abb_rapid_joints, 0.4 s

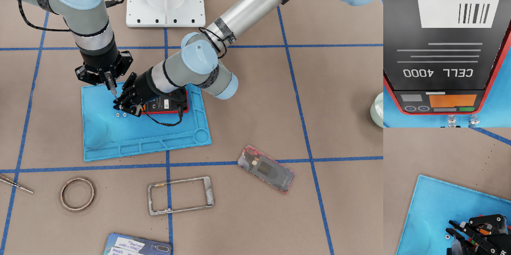R joints 34 -55 106 -101 113 -138, 420 -146 139, 0 0 -100, -38 93 0, 15. L joints -25 -147 -46 -169 -114 -180, 418 -146 25, 0 -72 -70, 100 0 0, 15. Camera 847 -4 805, -41 7 -91, 6 100 5
T_ROB_R: MoveAbsJ [33.7,-55.3,105.5,-100.8,112.6,-137.6], vmax, fine, tool0;
T_ROB_R: g_MoveTo 14.6;
T_ROB_L: MoveAbsJ [-25.2,-146.7,-46.3,-169.2,-113.9,-179.8], vmax, fine, tool0;
T_ROB_L: g_MoveTo 14.8;

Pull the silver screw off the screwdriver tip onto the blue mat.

T_ROB_R: MoveAbsJ [33.7,-55.4,105.5,-100.7,112.7,-114.8], vmax, fine, tool0;
T_ROB_R: g_MoveTo 0.0;
T_ROB_L: MoveAbsJ [-25.7,-144.8,-50.1,-167.2,-114.3,-179.9], vmax, fine, tool0;
T_ROB_L: g_MoveTo 21.9;
